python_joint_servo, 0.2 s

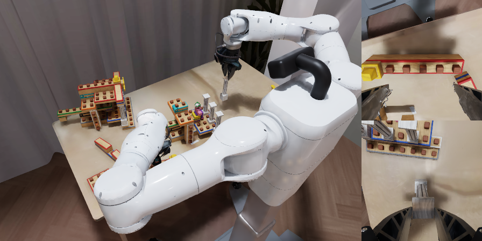R joints 7 -44 -10 -83 9 42 85, 476 -230 208, -1 1 -100, 99 -12 -1, 28. L joints 15 -7 8 -123 65 -48 -40, 347 270 111, 25 -7 -96, 28 96 0, 86. Camera -238 542 957, 57 -40 -71, -58 -82 0
right.servo_j([0.128, -0.768, -0.174, -1.440, 0.164, 0.738, 1.481])
right.gripper.move(0.028)
left.servo_j([0.259, -0.129, 0.138, -2.147, 1.127, -0.843, -0.691])
left.gripper.move(0.086)

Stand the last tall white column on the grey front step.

right.servo_j([0.162, -0.874, -0.219, -1.360, 0.225, 0.783, 1.449])
right.gripper.move(0.000)
